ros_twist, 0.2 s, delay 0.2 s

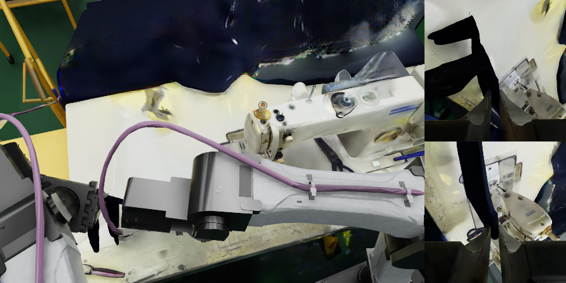R 231 48 237, 53 -7 -84, 84 -11 54, 9. L 291 246 232, 56 -10 -82, 69 -49 53, 9. Camera 7 136 783, 50 -19 -85, -35 -94 0

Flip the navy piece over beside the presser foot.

right_twist: {linear: {x: 0.000, y: 0.000, z: 0.000}, angular: {x: 0.00, y: 0.00, z: 0.00}}
right_gripper: {position: 0.000}
left_twist: {linear: {x: 0.000, y: 0.000, z: 0.000}, angular: {x: 0.00, y: 0.00, z: 0.00}}
left_gripper: {position: 0.000}
